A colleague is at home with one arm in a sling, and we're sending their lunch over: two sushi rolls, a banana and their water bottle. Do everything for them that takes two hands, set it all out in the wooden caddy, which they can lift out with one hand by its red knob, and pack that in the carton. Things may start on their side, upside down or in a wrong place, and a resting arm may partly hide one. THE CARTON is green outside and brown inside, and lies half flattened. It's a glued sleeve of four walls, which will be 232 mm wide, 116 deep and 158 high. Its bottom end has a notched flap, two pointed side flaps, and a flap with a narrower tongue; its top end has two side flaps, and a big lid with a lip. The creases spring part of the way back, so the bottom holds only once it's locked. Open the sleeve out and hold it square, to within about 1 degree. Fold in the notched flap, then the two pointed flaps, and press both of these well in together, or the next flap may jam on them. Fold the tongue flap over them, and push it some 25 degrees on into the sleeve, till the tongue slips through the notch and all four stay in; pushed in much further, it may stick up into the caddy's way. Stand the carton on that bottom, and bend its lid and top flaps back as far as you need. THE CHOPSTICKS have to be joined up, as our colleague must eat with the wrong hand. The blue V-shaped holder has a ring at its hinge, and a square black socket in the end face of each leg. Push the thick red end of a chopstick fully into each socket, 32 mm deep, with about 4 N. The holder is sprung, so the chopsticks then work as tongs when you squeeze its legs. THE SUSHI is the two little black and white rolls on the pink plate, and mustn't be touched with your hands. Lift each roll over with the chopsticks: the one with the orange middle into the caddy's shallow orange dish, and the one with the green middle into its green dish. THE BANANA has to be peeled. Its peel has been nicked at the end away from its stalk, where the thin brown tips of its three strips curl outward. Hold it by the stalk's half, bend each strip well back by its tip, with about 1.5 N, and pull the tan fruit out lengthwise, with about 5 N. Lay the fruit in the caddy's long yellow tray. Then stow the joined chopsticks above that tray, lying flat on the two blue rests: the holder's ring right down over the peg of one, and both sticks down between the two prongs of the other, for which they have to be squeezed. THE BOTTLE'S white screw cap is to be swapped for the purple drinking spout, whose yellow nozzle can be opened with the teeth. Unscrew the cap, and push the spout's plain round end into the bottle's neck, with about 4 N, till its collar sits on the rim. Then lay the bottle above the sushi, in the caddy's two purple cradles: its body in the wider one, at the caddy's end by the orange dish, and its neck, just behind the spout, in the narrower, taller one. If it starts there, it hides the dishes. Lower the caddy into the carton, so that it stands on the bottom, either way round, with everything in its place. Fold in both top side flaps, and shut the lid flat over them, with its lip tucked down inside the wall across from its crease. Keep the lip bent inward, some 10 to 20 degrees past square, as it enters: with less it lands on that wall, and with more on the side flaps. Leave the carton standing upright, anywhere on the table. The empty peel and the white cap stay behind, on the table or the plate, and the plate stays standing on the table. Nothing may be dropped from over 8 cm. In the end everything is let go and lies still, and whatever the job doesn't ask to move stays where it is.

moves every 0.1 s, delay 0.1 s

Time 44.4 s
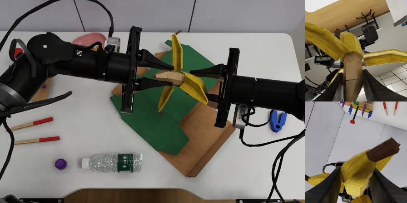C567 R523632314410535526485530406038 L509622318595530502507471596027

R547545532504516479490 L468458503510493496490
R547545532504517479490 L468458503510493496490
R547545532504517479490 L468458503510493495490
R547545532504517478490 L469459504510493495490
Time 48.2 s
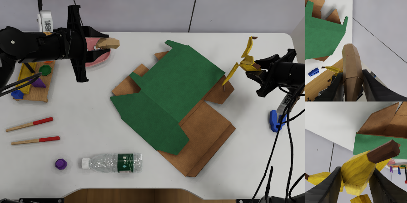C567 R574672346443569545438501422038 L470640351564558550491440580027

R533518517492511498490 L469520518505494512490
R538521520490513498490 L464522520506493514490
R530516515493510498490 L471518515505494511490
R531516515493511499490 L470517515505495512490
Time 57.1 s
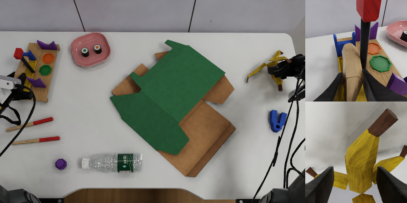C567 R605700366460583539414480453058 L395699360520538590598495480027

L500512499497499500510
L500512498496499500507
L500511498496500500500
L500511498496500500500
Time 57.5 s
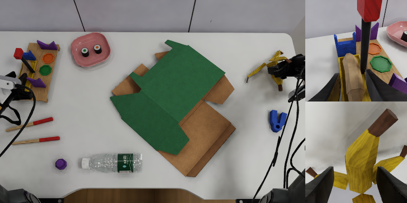C567 R605700366460583539414480453058 L394699360520538590598495480036

L500511498496499500500
L500511498496500501500
L500511498496500501500
L500511498496499500500
L500512498496500500500
L500511498496500500500
L500511498496499500500
L500511498496500500500
L500511498496500501500
L500511498496499500500
L500512498496500501500
L500512498496500500500
L500511498496500500500
L500511498496500500500
L500511498496499500500
L500511498496500501500
L500511498496500501500
L500511498496499500500
L500512498496500500500
L500512498496500500500
L500511498496499500500
L500511498496500500500
L500511498496500500500
L500511498496499500500
L500511498496500501500
L500511498496500501500
R504489494 L499502491496500500500
R509477488 L498492485496500500500
R511469479500498499490 L498485479495499504494
R509464473500496498490 L498478477495498508494
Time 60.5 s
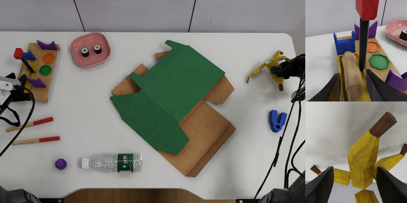C567 R607697364461583539413481454056 L394698358520540589598495480035

R500477466500488496495 L499481478493497514500
R491490460500481494500 L500487479492497519500
R486500459501476492500 L501492477490497522500
R486503460501475491500 L502494476489496523500
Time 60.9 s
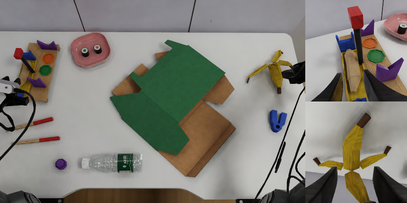C567 R609689354461585536418486444049 L394692351512548587598509482030

R487503463502475490500 L502495472488496523500
R488503465502475490500 L502496468487496523500
R489503467502474490500 L502499464486497522500
R490503469502474490500 L502501462485498521500
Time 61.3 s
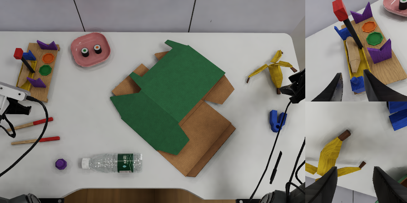C567 R605691341462589526438496422049 L396690340494560580591536481030

R491503470502475490500 L503503460484499519500
R491503471502475490500 L503505458483500518500
R492504473502475490500 L504508459481502516500
R492503475502475490500 L505510460480504515500
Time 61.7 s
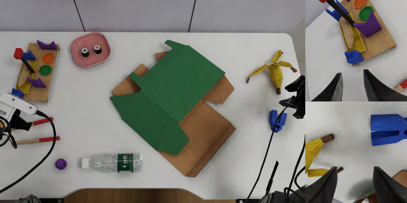C567 R604692333465592519458503409049 L397691329482569570583549473030

R492503477502474490500 L507512464479506512500
R492503478502474489500 L508513467478508510500
R492504479502474489500 L509513472478510507500
R492504480502474490500 L510512476478511506500
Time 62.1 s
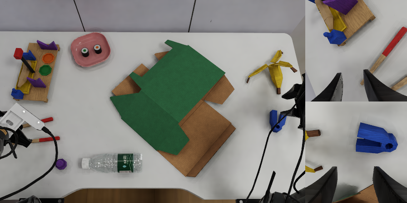C567 R603693325471595512487508401049 L399695317476581553571552452030

R493504482502474490500 L510509482479514504500
R493503483503474490500 L511507487481514503500
R494503484503474489500 L512506489481516501500
R495503485503474489500 L513507490481516500500
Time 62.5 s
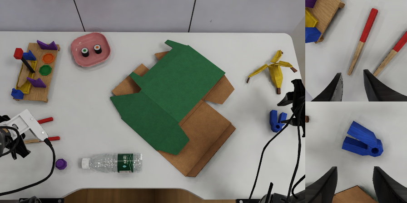C567 R602693321478597508512510401049 L402697312479589540560544434030

R495503486502474489500 L513508490480517499500
R496503486502474490500 L514508491480517498500
R497503487502474490500 L514508491480517498500
R497504488502474490500 L515507491481518497500
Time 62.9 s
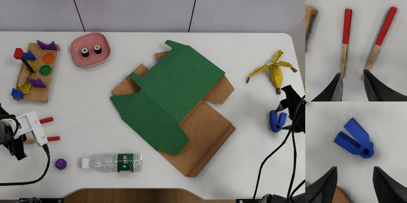C567 R601694317487599505539510408049 L404699309485595526545530416030

R498504489502474489500 L515506491481518496500
R498503490502474489500 L516505492481519495500
R499502491502476490500 L515504492483518495500
R500502492502478491500 L515503491484516494500
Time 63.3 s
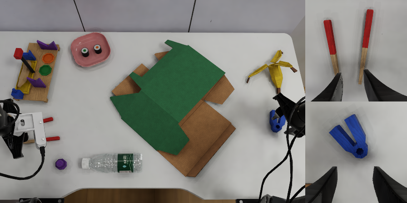C567 R601695314497600505565506424049 L408700308492599509524511404030

R500502494502481493500 L513502492487513495500
R500502495502480492500 L510501493491508496500
R500502495502477491500 L507501495494504497500
R502502497502475490500 L505500496496501498500
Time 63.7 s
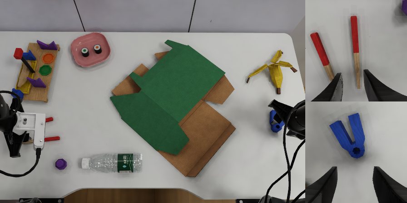C567 R602696313504600508580502439049 L410701306495600501514502401030

R503502499502474489500 L505500496497500498500
R502501500502482492500 L505500496497500498500
R501501500501489496500 L505500496497500498500
R499500499501495498500 L505500496497500498500
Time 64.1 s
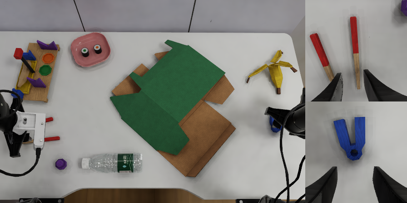C567 R603696313510599511590495457049 L410701307495600501514502401030

R498500499501497499500 L505500496497500498500
R498500499 L504500496497500499500
L504500496
R498500499 L502500498
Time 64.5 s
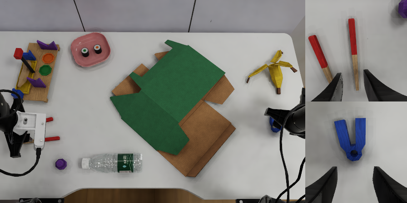C567 R603696313510599511590495457049 L411701306496600499513500401030

R498500499
R498500499
R498500499
R498500499
R498500498
R498500499
